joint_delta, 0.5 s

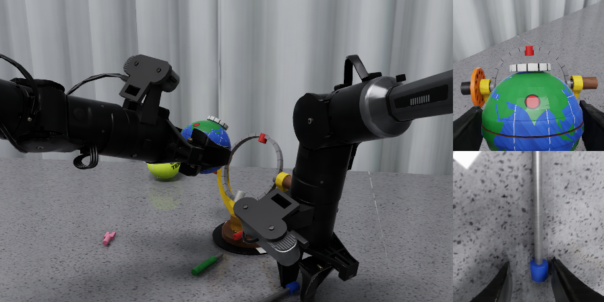R joints 36 97 -72 3 59 -97, 291 -96 15, 14 9 -99, 72 67 16, 30. L joints -32 82 -54 64 -9 -60, 364 40 166, 72 -60 -35, -65 -76 -4, 73. Camera -311 -83 391, 94 12 -32, 13 -99 0

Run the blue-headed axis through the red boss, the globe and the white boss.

R500502500500495499491 L500500500500500500460
